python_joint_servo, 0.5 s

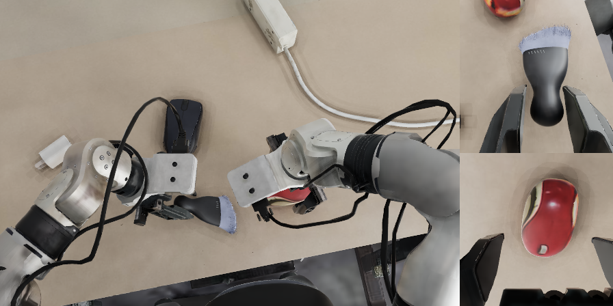R joints -122 -44 127 -13 64 26 34, 251 -71 53, -3 4 -100, 96 29 -2, 73. L joints -60 62 -56 -7 -32 25 -70, 235 73 57, -21 -61 -76, -97 20 11, 29. Camera 73 33 934, 25 -3 -97, -11 -99 0
right.servo_j([-2.133, -0.767, 2.208, -0.220, 1.109, 0.458, 0.590])
right.gripper.move(0.073)
left.servo_j([-1.051, 1.087, -0.975, -0.121, -0.551, 0.433, -1.217])
left.gripper.move(0.029)

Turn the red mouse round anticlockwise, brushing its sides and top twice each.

right.servo_j([-2.087, -0.795, 2.108, -0.230, 1.193, 0.606, 0.541])
right.gripper.move(0.074)
left.gripper.move(0.000)
